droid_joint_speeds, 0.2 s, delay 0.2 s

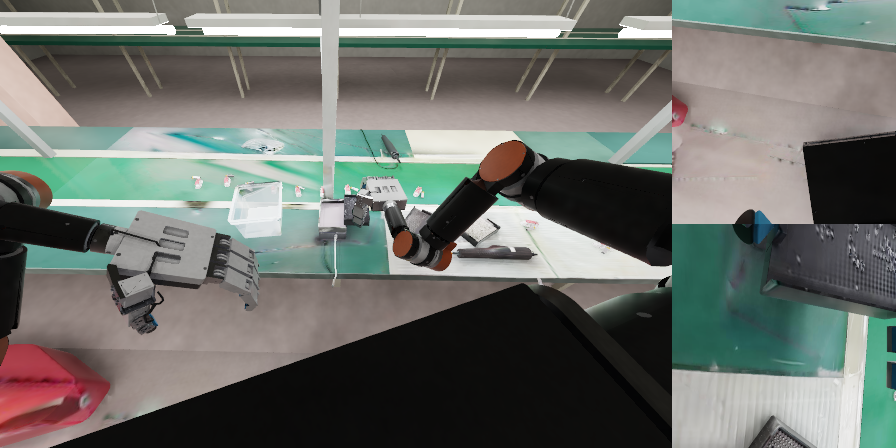R joints -23 82 125 80 -3 -96 -30, 624 -284 104, -2 8 -100, -68 73 7, 113, tips -100 -38 149, -153 -187 136, -111 -185 140, -83 -203 137. L joints -144 -77 -63 96 -87 -97 -143, 367 204 269, 6 50 -86, 40 -81 -44, 135, tips -104 39 146, -151 197 132, -122 214 131, -90 226 131. Torso joints 511. Base. Head -17 49. Camera 128 -19 696, 62 -19 -76, -30 -95 0

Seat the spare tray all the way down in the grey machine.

[-0.06, 0.34, 0.16, -0.46, 0.20, 0.24, -0.25, 0.21, 0.000, 0.000, 0.000, 0.000, 0.000, 0.000, 0.000, 0.000, 0.000, 0.000, 0.000, 0.000, 0.00, 0.00, 0.00, 0.00, 0.00, 0.00, 0.00, 0.06, 0.000, 0.000, 0.000, 0.000, 0.000, 0.000, 0.000, 0.000, 0.000, 0.000, 0.000, 0.000, 0.000, 0.000, 0.000, 0.00, 0.00, 0.00]
